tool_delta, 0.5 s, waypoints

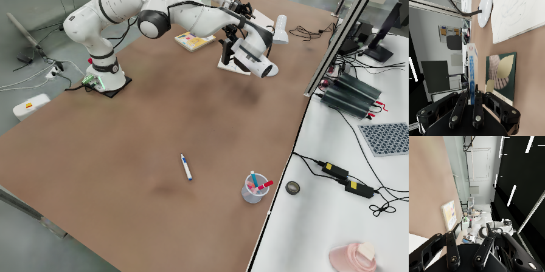R 123 605 1100, -55 -1 84, 1 -100 0, 70. L 376 732 1551, 89 36 -29, -34 93 11, 16. Camera 862, 5 80 59, 100 -6 0

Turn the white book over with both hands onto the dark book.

L499505512499499500485
